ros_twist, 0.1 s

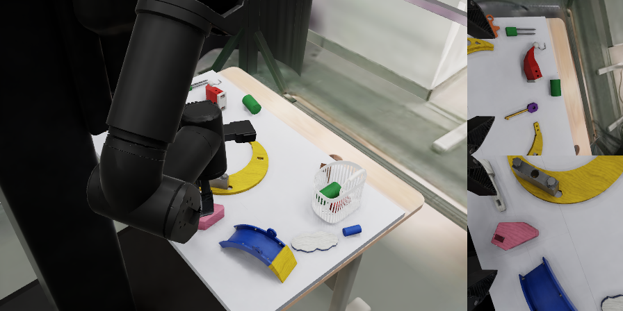R 73 -93 69, 0 1 -100, -33 -94 -1, 104. L 244 267 177, 55 -15 -82, -26 -97 0, 107. Camera -320 -720 898, 45 58 -68, 79 -61 0

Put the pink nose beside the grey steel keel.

right_twist: {linear: {x: -0.005, y: -0.002, z: -0.076}, angular: {x: -0.04, y: 0.06, z: -0.04}}
right_gripper: {position: 0.069}
left_twist: {linear: {x: 0.000, y: 0.000, z: 0.000}, angular: {x: 0.00, y: 0.00, z: 0.00}}
left_gripper: {position: 0.108}
